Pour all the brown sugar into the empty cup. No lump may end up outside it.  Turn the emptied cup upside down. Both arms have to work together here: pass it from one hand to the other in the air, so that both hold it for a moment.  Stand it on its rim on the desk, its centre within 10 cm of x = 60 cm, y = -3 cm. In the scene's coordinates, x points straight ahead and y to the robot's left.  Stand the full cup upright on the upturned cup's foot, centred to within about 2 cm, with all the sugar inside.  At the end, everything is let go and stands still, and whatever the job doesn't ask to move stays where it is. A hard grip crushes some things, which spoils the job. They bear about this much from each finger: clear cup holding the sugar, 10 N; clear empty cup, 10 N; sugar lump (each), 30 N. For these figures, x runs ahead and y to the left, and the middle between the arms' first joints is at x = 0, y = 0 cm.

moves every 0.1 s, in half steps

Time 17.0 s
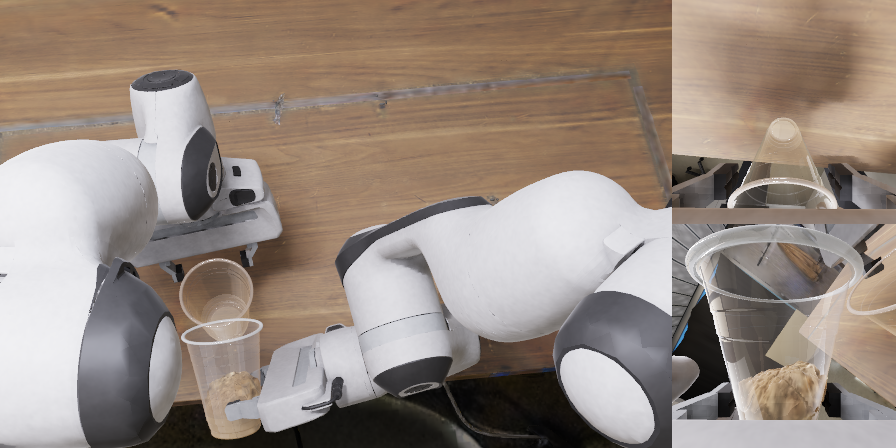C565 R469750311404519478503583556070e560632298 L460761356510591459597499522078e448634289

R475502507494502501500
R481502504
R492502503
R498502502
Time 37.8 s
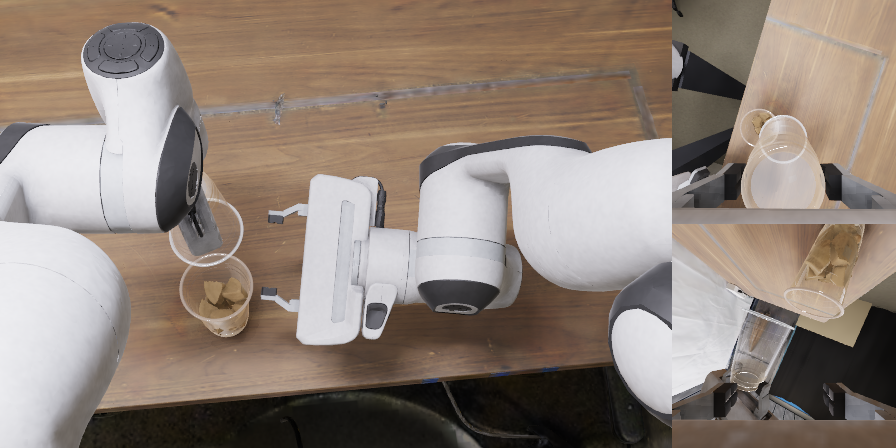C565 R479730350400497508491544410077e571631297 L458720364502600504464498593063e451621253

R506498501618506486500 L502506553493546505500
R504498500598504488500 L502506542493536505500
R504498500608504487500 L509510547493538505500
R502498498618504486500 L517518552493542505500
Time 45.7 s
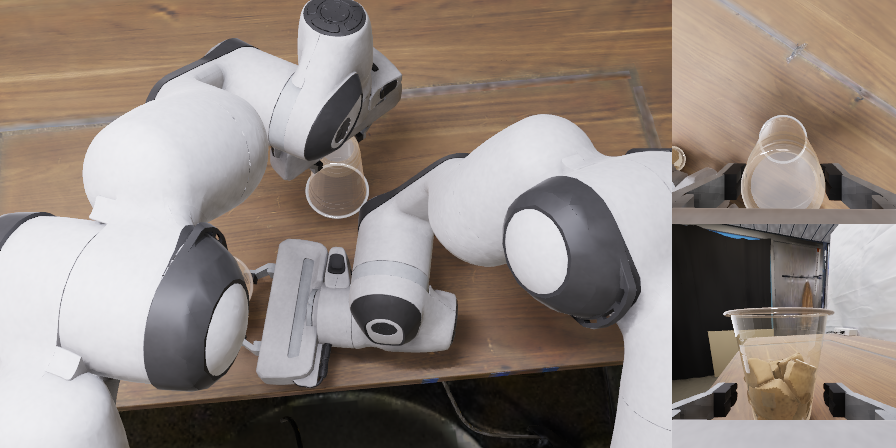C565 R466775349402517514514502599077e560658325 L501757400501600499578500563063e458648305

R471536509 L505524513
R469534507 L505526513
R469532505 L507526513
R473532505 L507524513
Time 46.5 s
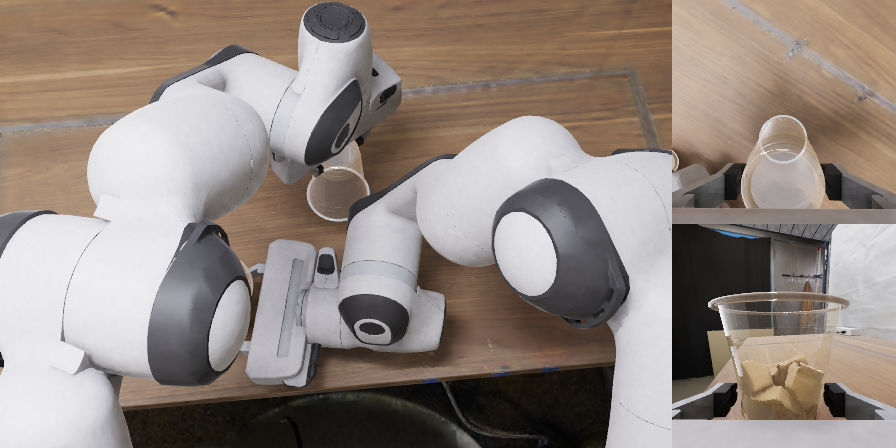C565 R463775350402517514514502599077e558659326 L502760400501600499578499563063e458650307

R483528506 L503510512
R483528506 L503504510
R485526504 L503500508
R490520503 L502498504
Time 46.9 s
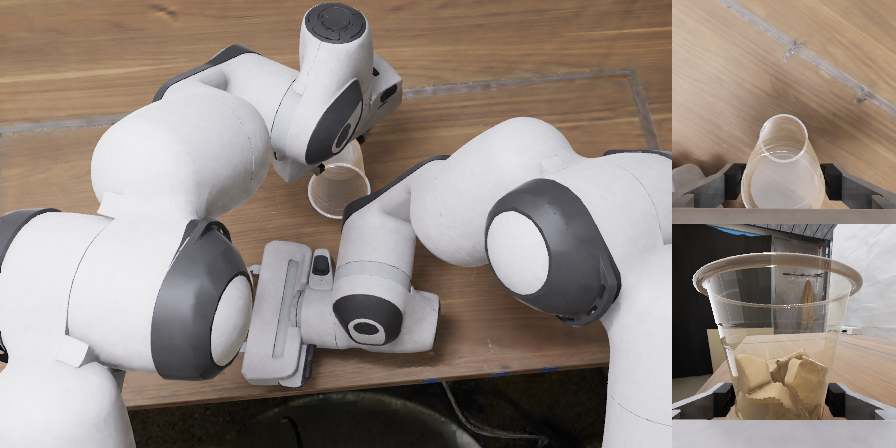C565 R461778350402517513514501599077e557661327 L502762401501600500578499563063e458651308

R496514504
R502504504
R504496502 L498498496
R504492500 L498498496
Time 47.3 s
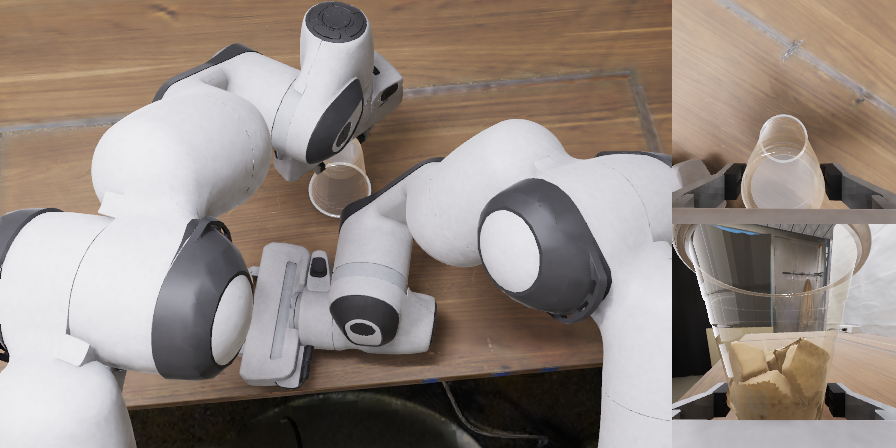C565 R460780351403518514514501599077e556663328 L502762402501600500578499563063e458652308

R502490498 L498498496
R502490498 L498498496
R502490498 L498498496
R502490498 L498498496
R502490498 L498498496
R502492496
R503494494
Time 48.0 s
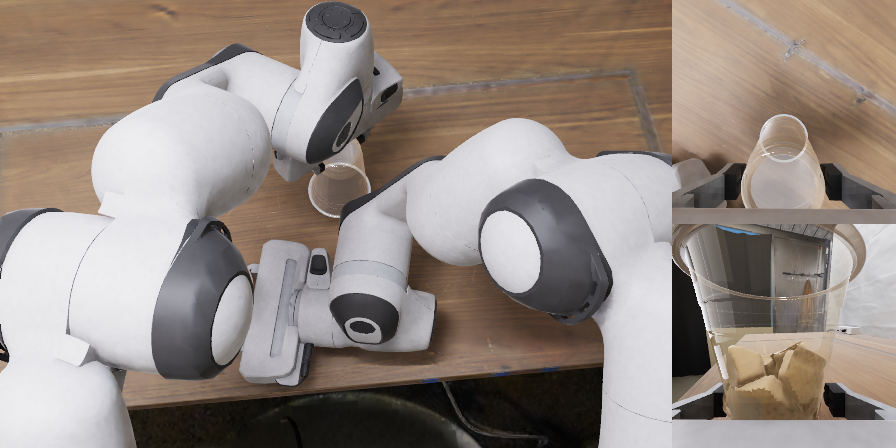C565 R460779351403517514514500599077e556663328 L502762402501600500578499563063e458652308

R503496492
R503498492
R503498494
hold
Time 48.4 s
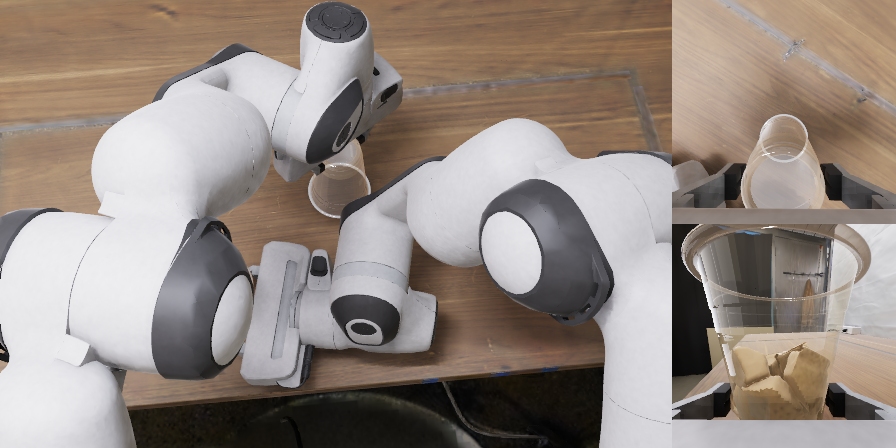C565 R461779350403518514514500599077e556662327 L502762401501600500578499563063e458652308

hold
hold
hold
hold
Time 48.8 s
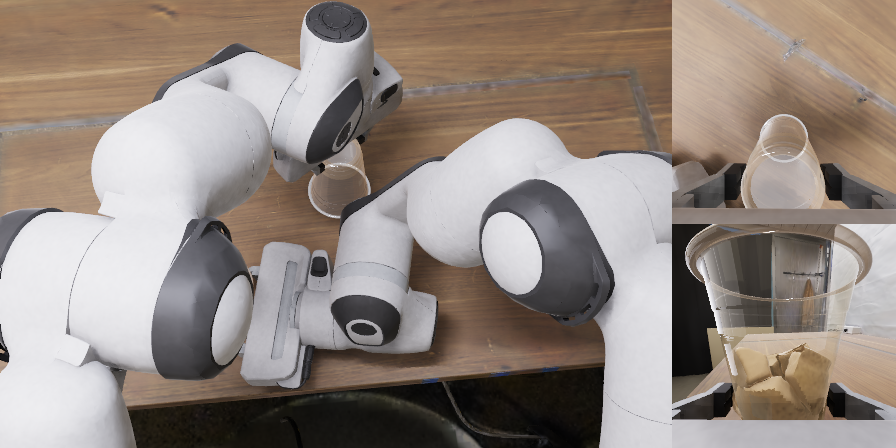C565 R461779350403518513514500599077e556662327 L502762401501600500578499563063e458652308

hold
R500500502500500500493 L500498498500500500515
R500500502500500500493 L500498498500500500515
L500500498500500500508
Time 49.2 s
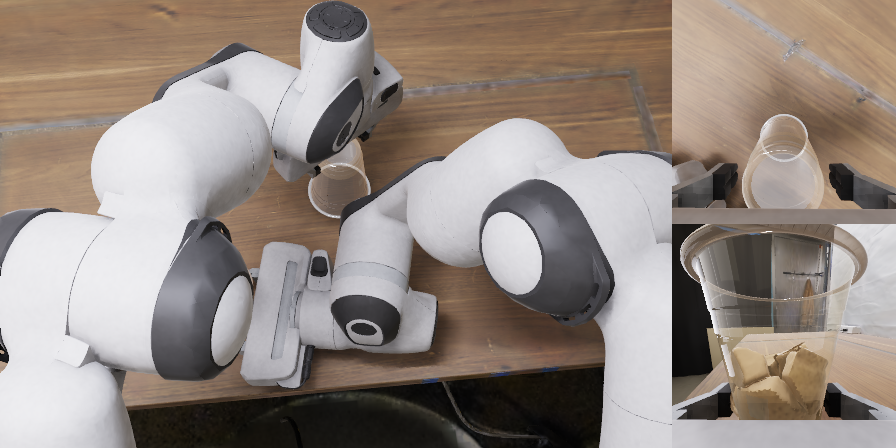C565 R461779350403518513514500599070e556662327 L502761401501600500578499563079e458651308

hold
hold
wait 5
R500486502 L500486502
R500472502 L500474502
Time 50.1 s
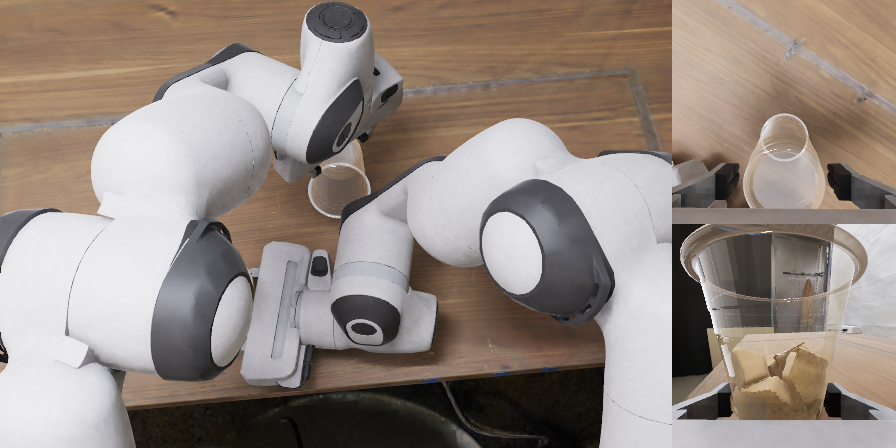C565 R461779350403518514514501599070e556661327 L502761401501600500578499563076e458651307

R500438502 L492448503500506500500
R500406498 L481428504500510500500
R510386501 L461418508500524500500
R517376506 L440416512498538498500
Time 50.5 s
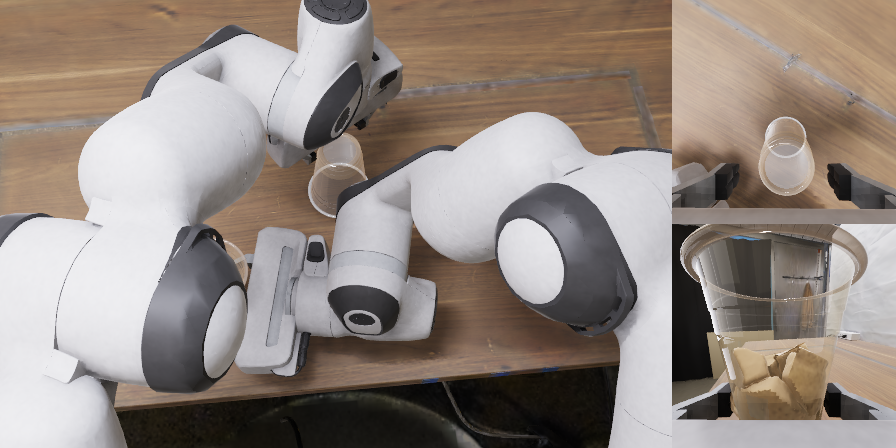C565 R459768352402516513514501599070e558655322 L500752402499600501581500559076e457647304

R539382526 L426410512498546498500
R556394544 L422406514496548496500
R568406560 L426396512496548496500
R575414566 L434386511497548494500
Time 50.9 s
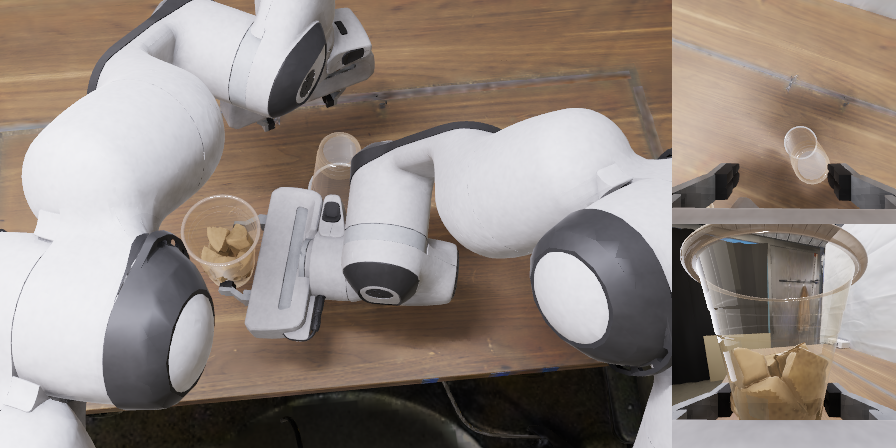C565 R466751360403517515516501599070e562643312 L487737404498600501592502540076e452642299

R570432564 L446390512497544494500
R562448557 L455396511497540494500
R551462548 L463412512497534492500
R547476549500494500500 L465418512497534492500
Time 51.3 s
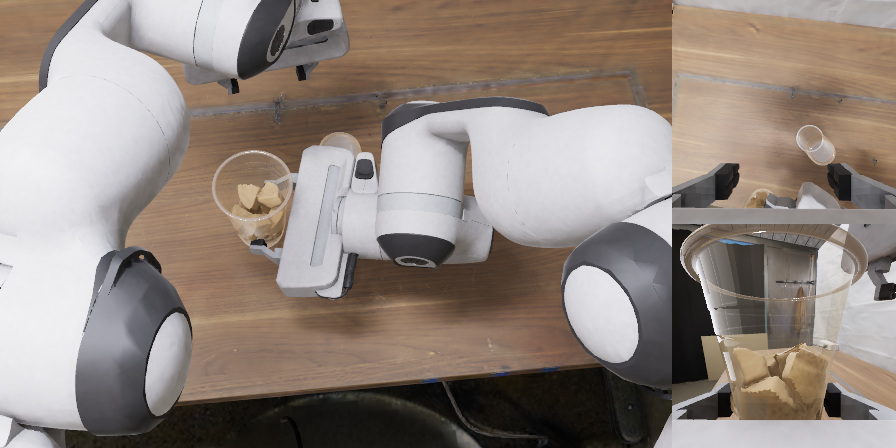C565 R476743370403519516516501599070e566638307 L479722406497600501597503523076e449637294

R546484555502494502500 L464422514495534491500
R544490559502494502500 L464424516495534491500
R549494568502494504500 L470432515497530492500
R551496574500494504500 L476440516497526490500
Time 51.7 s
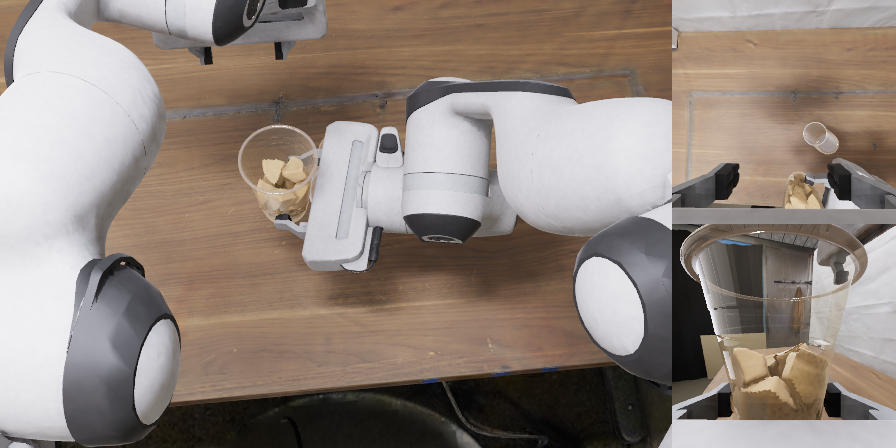C565 R484741378403519516516500599070e569637307 L472711407497600501600503509076e448636292

R541500567500494504500 L485456512497520490500
R543504571500494504500 L495474510497516490500
R543510573502494504500 L501488506497512492500
R537512566502492504500 L506496505497508492500
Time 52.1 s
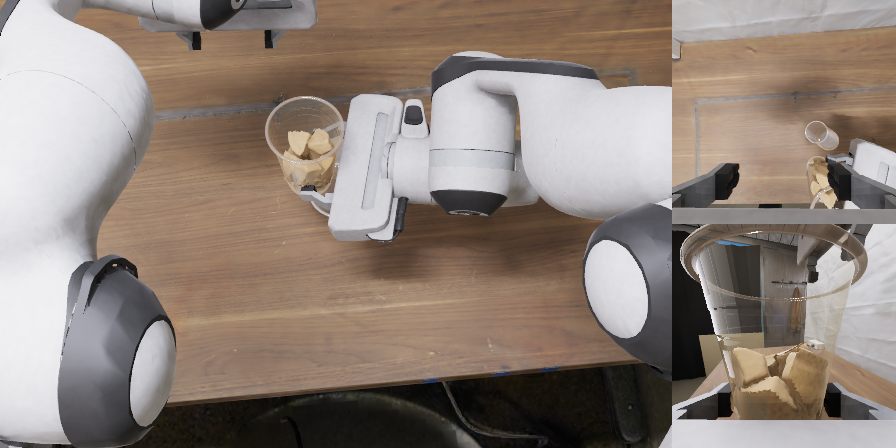C565 R492740387403520516517500599070e572639309 L470706408497600501600503504076e447635291

R535512564500494504500 L508498505497508492500
R530512557499494506500 L505498507497506492500
R525512549500492504500 L505498507497506492500
R520512542500492504500 L503498506497506492500
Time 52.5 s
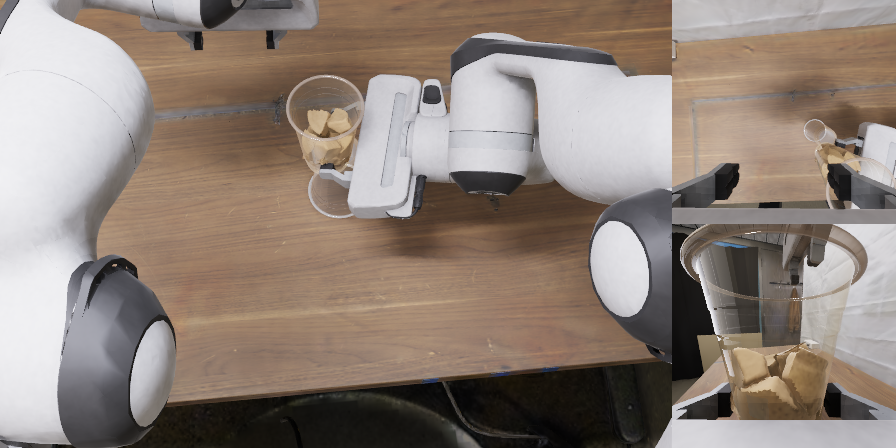C565 R497740395403519517517500599070e574641312 L471706407499600500600501502076e447635291

R516510536500492504500 L503500508499504494500
R509510529500492504500 L501502508
R507510525500492504500 L503506506
R508510523500492504500 L504506504
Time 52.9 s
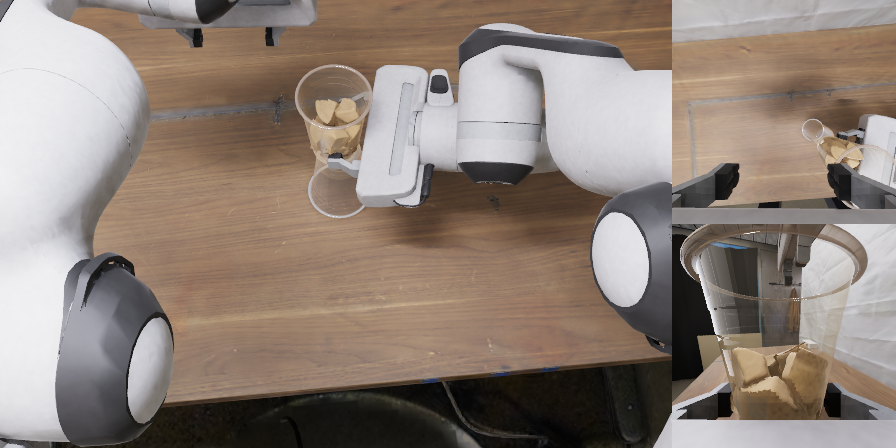C565 R500740398403519516517501599070e575643313 L471706408501600499600499501076e447635292

R508510523502494502500 L504506504
R510512523502494502500
R510512521500494502500
R506512517500492502500
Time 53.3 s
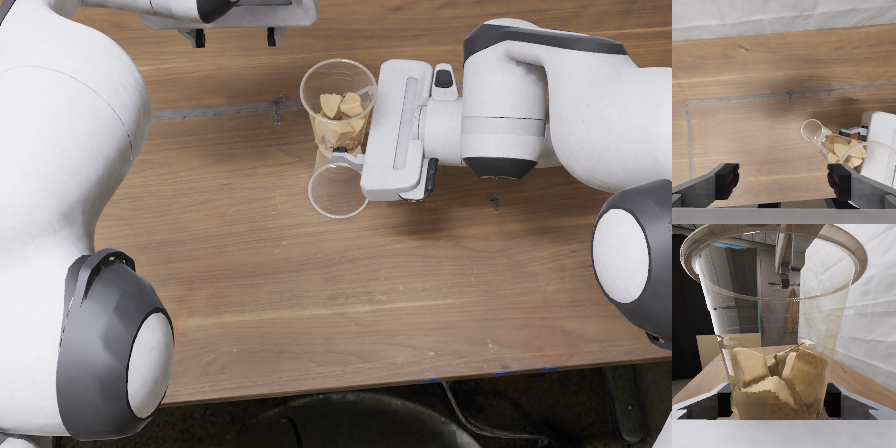C565 R501740400403519517517500599070e575643314 L471707409501600499600499501076e447636293

R503512512500492504500
R499512510500492504500
R499512508500492504500
R499512506500492502500
